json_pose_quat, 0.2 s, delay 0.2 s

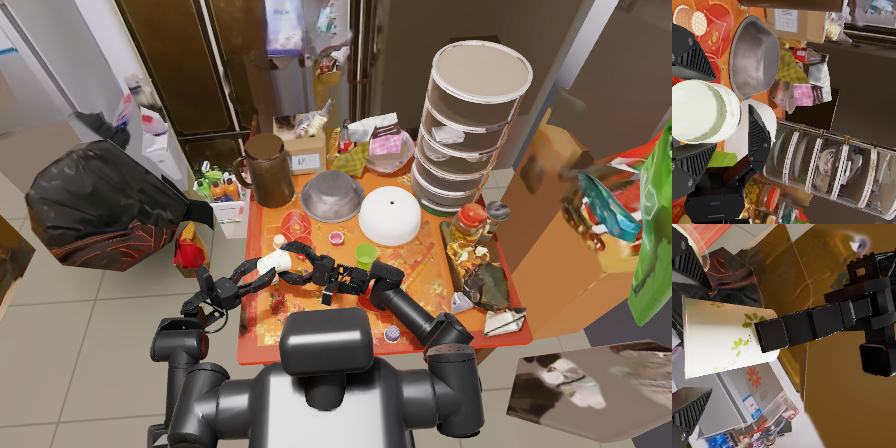R 483 138 155, 34 94 1, 47 -18 87, 87. L 448 171 176, 66 -73 -19, -69 -68 23, 59. Camera -142 -22 1224, 57 -2 -82, -6 -100 -2
{"right": {"position": [0.483, 0.138, 0.155], "rotation": [0.061, -0.297, -0.639, -0.707], "gripper": 0.087}, "left": {"position": [0.448, 0.171, 0.176], "rotation": [0.326, 0.738, -0.227, 0.546], "gripper": 0.059}}

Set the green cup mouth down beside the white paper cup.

{"right": {"position": [0.477, 0.123, 0.154], "gripper": 0.095}, "left": {"rotation": [0.326, 0.737, -0.227, 0.547], "gripper": 0.057}}
